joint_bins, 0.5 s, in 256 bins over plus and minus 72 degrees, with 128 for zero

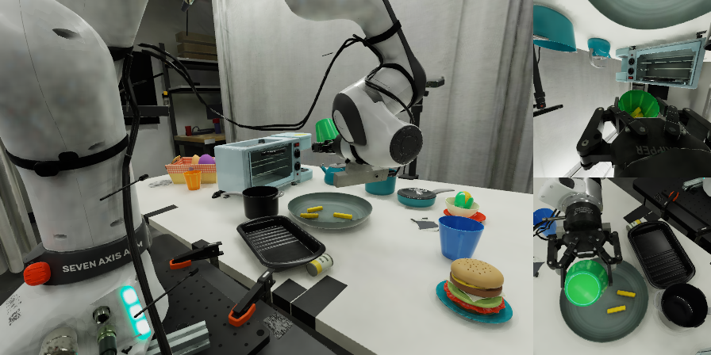R joints -15 27 -3 -125 103 103 -154, 629 43 218, 57 82 -12, -82 57 -4, 79. Camera -58 -390 337, 67 70 -26, 71 -70 -6

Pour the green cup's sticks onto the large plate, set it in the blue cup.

124 146 128 134 130 115 117 111
